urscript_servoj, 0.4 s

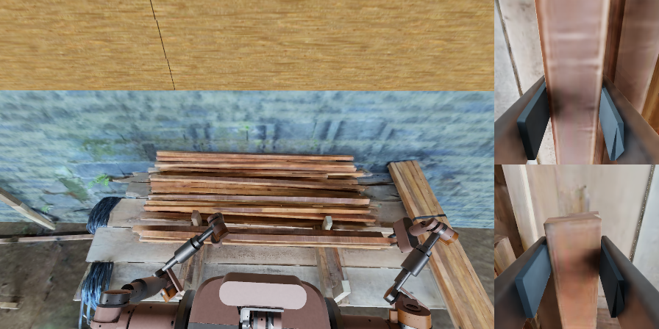R joints 124 -63 -55 -72 7 109 50, 445 -687 146, 14 3 -99, -99 0 -14, 32. L joints -108 -91 141 -107 -8 114 -144, 425 192 143, 13 1 -99, 99 1 13, 30. Camera -53 18 1327, 63 4 -77, 5 -100 -1
servoj([2.1624, -1.0958, -0.9641, -1.2513, 0.1247, 1.9109, 0.8691]) # right
rq_move(151) # right
servoj([-1.8811, -1.5810, 2.4548, -1.8671, -0.1340, 1.9909, -2.5128]) # left
rq_move(157) # left

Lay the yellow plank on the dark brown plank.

servoj([2.1456, -1.1032, -0.9621, -1.2245, 0.1248, 1.8688, 0.8561]) # right
rq_move(255) # right
servoj([-1.8765, -1.5528, 2.4800, -1.8432, -0.1499, 1.9396, -2.5295]) # left
rq_move(255) # left
